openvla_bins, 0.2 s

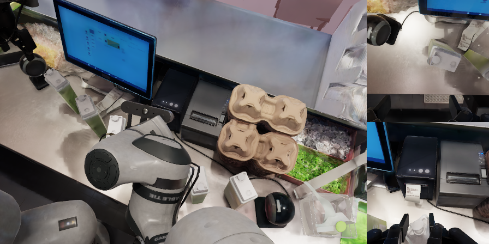R -77 29 758, 16 -14 98, 96 24 -13, 35. L -495 -201 773, -8 60 79, 92 36 -18, 89. Camera 906, 0 -45 -89

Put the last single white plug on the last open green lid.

128 128 128 128 128 129 98 128 128 128 128 128 128 255
